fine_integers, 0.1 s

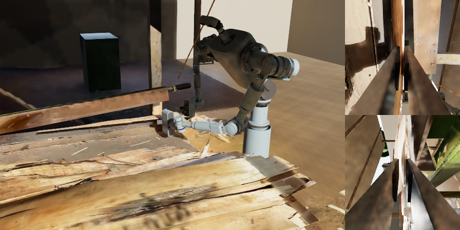R 154 -482 76, 84 55 0, 0 0 -100, 9. L 351 -353 112, 13 -99 -9, 0 -9 100, 4. Camera 1007 1670 906, -33 -88 -34, -94 35 0
15445,-48162,7638,-14264,7703,-7720,884,35110,-35266,11173,16557,1041,1085,423

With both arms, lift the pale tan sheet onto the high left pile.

15445,-48166,7634,-14265,7704,-7721,0,35153,-35201,11154,16591,1157,1010,0
